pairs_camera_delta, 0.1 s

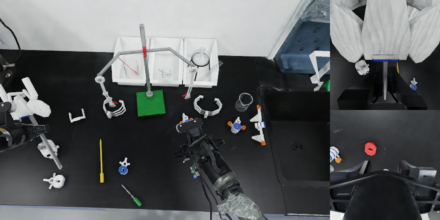R 111 131 750, 10 15 98, -94 33 4, 47. L -384 58 648, 11 -11 99, 97 -20 -13, 5. Camera 839, 0 -47 -88

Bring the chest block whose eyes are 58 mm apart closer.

R: position x=+28 y=-8 z=+14 rotation rx=-2.5 ry=-5.5 rz=-0.2 grip=+1 | L: position x=+0 y=+0 z=+0 grip=-5
